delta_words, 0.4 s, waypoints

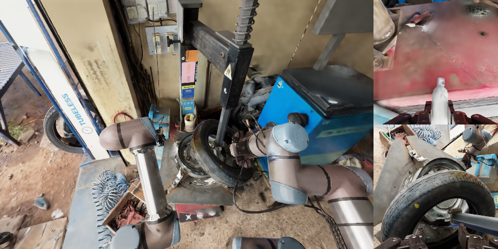R 204 573 386, -19 87 45, -17 -48 86, 52. L -170 1063 798, 55 83 10, 4 9 -99, 25. Camera 1627, 0 72 69, 100 0 0

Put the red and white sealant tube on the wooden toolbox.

R right 0 open 1 L left 123 down 107 near 116 tipnear 2 ccw 27 tipleft 2 close 25
